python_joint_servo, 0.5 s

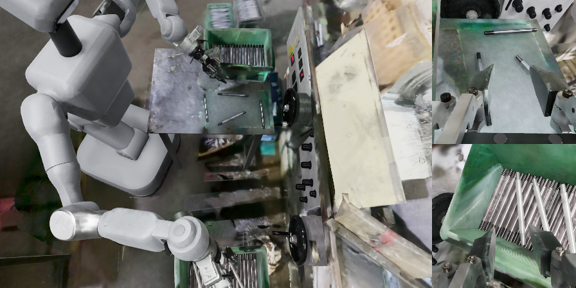R joints 20 45 -23 62 143 -39 85, 713 -420 220, 46 -12 -88, -60 -77 -21, 37. L joints 109 -11 -65 -143 -109 13 -49, 432 279 150, 80 -7 -59, 9 -97 24, 38. Camera 639 -365 1113, -13 33 -94, 93 37 0
right.servo_j([0.347, 0.781, -0.404, 1.091, 2.492, -0.687, 1.488])
right.gripper.move(0.037)
left.servo_j([1.894, -0.192, -1.139, -2.494, -1.903, 0.220, -0.847])
left.gripper.move(0.038)

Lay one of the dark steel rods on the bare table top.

right.servo_j([0.413, 0.786, -0.549, 0.981, 2.504, -0.695, 1.377])
right.gripper.move(0.036)
left.servo_j([2.193, 0.556, -1.048, -2.410, -1.967, -0.510, -1.247])
left.gripper.move(0.036)
